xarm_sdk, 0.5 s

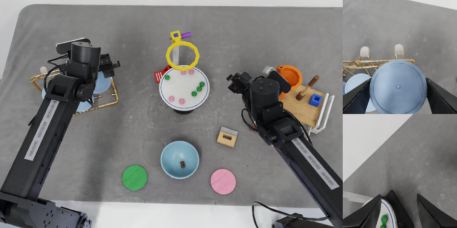R 409 -171 213, 83 15 -53, -27 -73 -63, 41. L 430 260 251, 68 20 -71, 28 -96 0, 61. Camera -2 2 976, 37 3 -93, 2 -100 -2
right.set_servo_cartesian([408.5, -170.6, 212.9, -130.0, -34.5, -54.0])
right.set_gripper_position(379)
left.set_servo_cartesian([430.2, 260.5, 250.5, -179.8, -45.1, 16.2])
left.set_gripper_position(565)

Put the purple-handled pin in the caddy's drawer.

right.set_servo_cartesian([438.3, -138.1, 222.1, -119.8, -24.9, -49.2])
right.set_gripper_position(391)
left.set_servo_cartesian([430.1, 260.4, 250.5, -179.7, -45.0, 16.1])
left.set_gripper_position(181)
